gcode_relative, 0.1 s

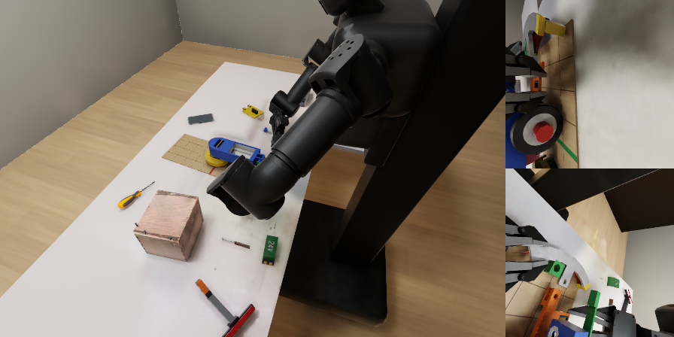R 168 -61 42, -41 77 -48, 89 45 -3, 22. L 256 59 48, -2 -71 -71, 99 -10 7, 22. Camera 57 743 851, 21 -65 -73, -95 -31 0

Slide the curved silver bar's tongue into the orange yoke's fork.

T1 G91 G1 X0.0 Y0.0 Z0.0 A0.0 B0.0 C0.0 S0.0
T2 G91 G1 X0.5 Y-0.1 Z2.1 A0.2 B1.8 C0.0 S0.0
